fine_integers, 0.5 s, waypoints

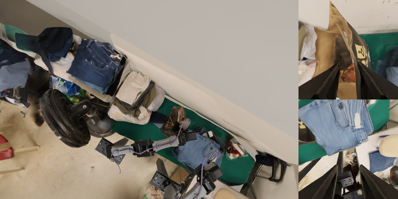R 213 -351 374, 8 -14 -99, -27 -96 11, 44. L 413 -91 232, 51 25 -82, 6 -97 -25, 34. Camera 295 92 1698, 11 6 -99, 51 -86 0
21320,-35070,37406,29877,-3973,1512,4448,41256,-9054,23205,-27717,212,-7808,3444

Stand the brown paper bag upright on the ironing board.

21326,-35073,37422,29869,-3960,1541,4528,41114,-11682,30210,-28550,-552,-8288,3464
